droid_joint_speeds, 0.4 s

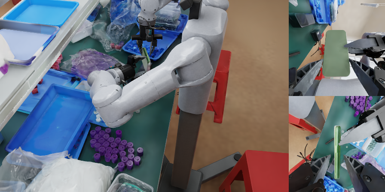R joints 18 -27 -14 -134 20 40 74, 257 -121 261, 0 14 -99, 88 47 7, 35. L joints 24 -49 10 -92 -125 56 -34, 243 -73 233, -50 -86 -13, -1 -14 99, 74. Camera -85 931 1024, 23 -69 -68, -95 -32 0

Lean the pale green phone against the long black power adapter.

[0.05, -0.02, -0.05, 0.00, 0.03, -0.01, -0.02, 1.00, 0.00, 0.00, 0.00, 0.00, 0.00, 0.00, 0.00, 0.59]
